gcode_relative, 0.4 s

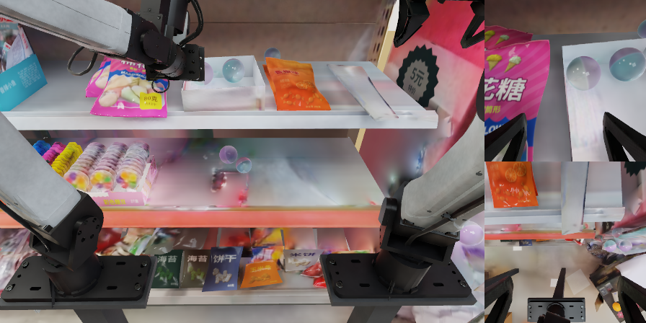R 190 -284 494, 48 1 -88, -1 -100 -2, 98. L 392 128 380, 90 1 -44, 1 -100 -2, 72. Camera -249 2 598, 80 -2 -60, -1 -100 1

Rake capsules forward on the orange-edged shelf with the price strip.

T1 G91 G1 X0.0 Y0.0 Z0.0 A0.0 B0.0 C0.0 S98.2
T2 G91 G1 X-30.9 Y34.9 Z8.1 A0.2 B3.0 C2.5 S80.0
